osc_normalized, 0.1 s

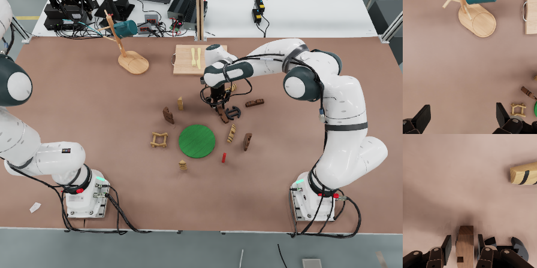R 425 -105 25, -32 -13 -94, 41 -91 -1, 42. L 534 473 496, -4 2 -100, -4 -100 -2, 90. Camera -281 -27 1123, 44 2 -90, 2 -100 -1

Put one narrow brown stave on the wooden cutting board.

[-0.001, -0.001, -0.003, 0.000, 0.000, 0.000, 0.06, 0.000, 0.000, 0.000, 0.000, 0.000, 0.000, -1.00]
